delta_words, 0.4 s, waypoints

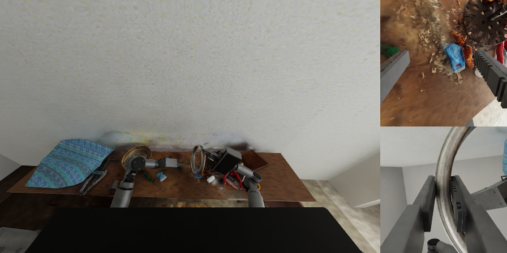R 66 467 358, -90 -30 31, -33 94 -6, 13. L -70 644 377, 66 66 35, 75 -62 -24, 58. Base. Camera 753, 0 64 77, 100 0 0

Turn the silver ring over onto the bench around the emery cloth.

R left 22 tipaway 0 close 13 L right 11 up 36 near 24 tipnear 6 ccw 14 tipright 23 close 10 B500500500
